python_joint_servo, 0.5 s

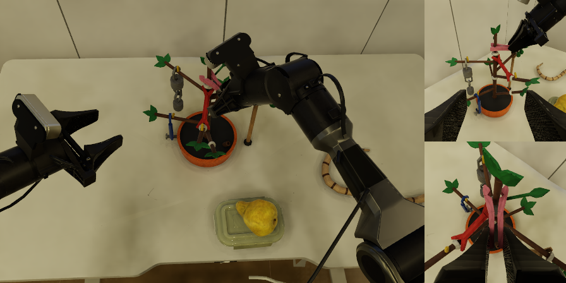R joints 29 112 -112 6 56 -17, 450 -38 264, 50 38 -78, 66 -75 6, 13. L joints 1 67 -50 -79 47 91, 327 163 318, 66 -69 -31, -72 -69 1, 60. Camera -2 0 855, 50 -2 -86, 1 -100 3
right.servo_j([0.508, 1.954, -1.950, 0.101, 0.984, -0.305])
right.gripper.move(0.013)
left.servo_j([0.026, 1.165, -0.871, -1.383, 0.818, 1.589])
left.gripper.move(0.060)

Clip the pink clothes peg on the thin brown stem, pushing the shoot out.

right.servo_j([0.515, 1.955, -1.943, 0.091, 0.981, -0.297])
right.gripper.move(0.007)
